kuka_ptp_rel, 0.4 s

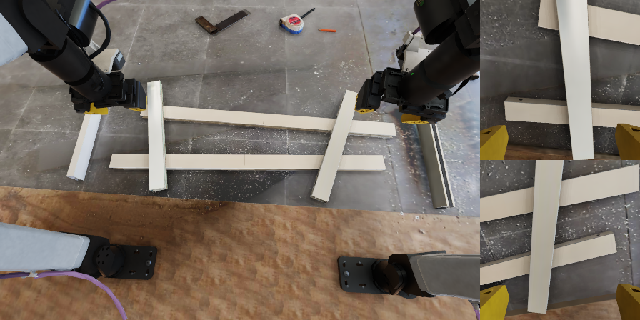R joints 8 92 86 -75 3 21, 315 -273 189, 15 -2 -99, -22 -98 -1, 74. L joints -3 95 82 -69 -1 -11, 326 294 164, 14 1 -99, 13 -99 1, 73. Camera 51 1 566, 37 4 -93, 5 -100 -3

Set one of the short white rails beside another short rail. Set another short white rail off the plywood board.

R: PTP_REL {A1 1.86, A2 6.71, A3 -0.40, A4 2.39, A5 -1.76, A6 5.78}
R: GRIP(68.9)
L: PTP_REL {A1 -1.45, A2 7.11, A3 0.81, A4 1.83, A5 0.97, A6 -3.53}
L: GRIP(71.7)
